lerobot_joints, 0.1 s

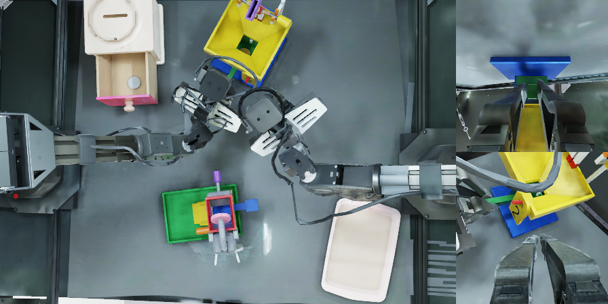R joints 1 6 27 -67 58 84, 156 -69 150, 77 28 -58, 55 -74 38, 0. L joints 7 22 27 87 42 -125, 198 25 61, 72 -38 -58, 47 88 0, 11. Camera 6 -4 876, 5 3 -100, 1 -100 -3
{"right_j1.pos": 1.4, "right_j2.pos": 6.3, "right_j3.pos": 27.3, "right_j4.pos": -66.7, "right_j5.pos": 58.0, "right_j6.pos": 84.3, "right_grip.pos": 0, "left_j1.pos": 7.3, "left_j2.pos": 21.9, "left_j3.pos": 26.5, "left_j4.pos": 86.8, "left_j5.pos": 41.8, "left_j6.pos": -125.1, "left_grip.pos": 19}

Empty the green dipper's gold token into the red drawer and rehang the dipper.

{"right_j1.pos": 1.4, "right_j2.pos": 6.3, "right_j3.pos": 27.3, "right_j4.pos": -66.7, "right_j5.pos": 58.0, "right_j6.pos": 84.3, "right_grip.pos": 0, "left_j1.pos": 7.2, "left_j2.pos": 21.9, "left_j3.pos": 26.1, "left_j4.pos": 86.7, "left_j5.pos": 42.1, "left_j6.pos": -125.3, "left_grip.pos": 0}
